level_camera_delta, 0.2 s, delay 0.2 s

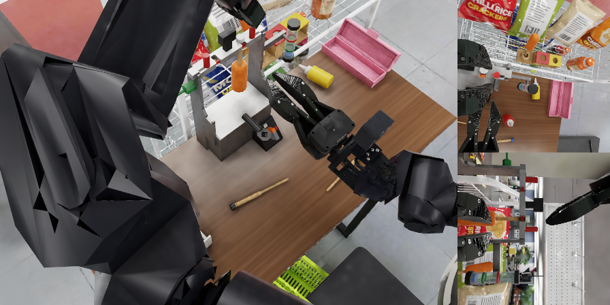R 79 565 470, -66 -18 73, 75 -2 67, 16. L 26 447 503, 32 87 38, 76 0 -65, 24. Camera 774, -1 87 49, 100 1 0

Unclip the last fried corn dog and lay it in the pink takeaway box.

R469487503504504506501 L500500500500500500501
